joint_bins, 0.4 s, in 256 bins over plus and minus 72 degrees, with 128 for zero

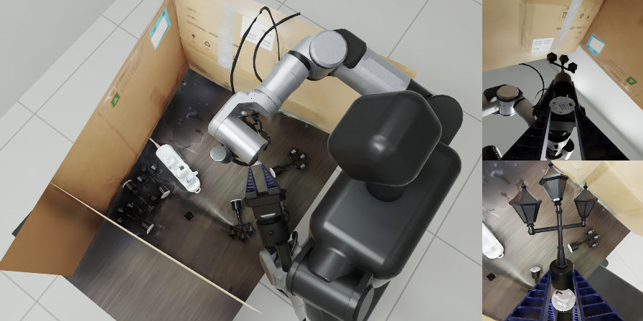R joints -113 -24 80 -85 -100 97 38, 324 -2 260, 8 -31 -95, -67 -72 18, 32. L joints 17 18 -32 -96 -6 -55 -117, 280 34 243, 71 -55 43, 69 66 -30, 35. Camera 130 318 1344, 17 -24 -96, -81 -59 0

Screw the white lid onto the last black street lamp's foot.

126 127 129 126 126 126 131 0 128 128 128 128 128 128 128 61
